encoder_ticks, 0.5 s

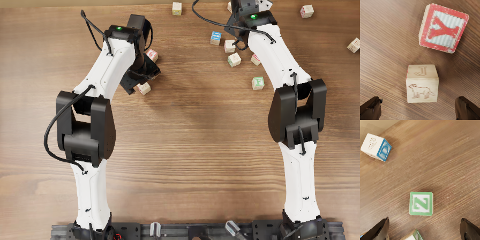R joints 13 143 126 -43 18 40, 600 -170 81, 54 -19 -82, -51 -85 -14, 64. L joints -12 131 108 -66 -1 -50, 437 154 53, 2 -1 -100, 61 -79 2, 64. Camera 41 26 898, 31 1 -95, -2 -100 -2
2194,3673,3485,1559,2248,2508,64,1908,3537,3279,1293,2042,1478,64

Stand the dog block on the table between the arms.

2194,3673,3485,1559,2248,2508,64,1903,3580,3272,1317,2039,1479,59
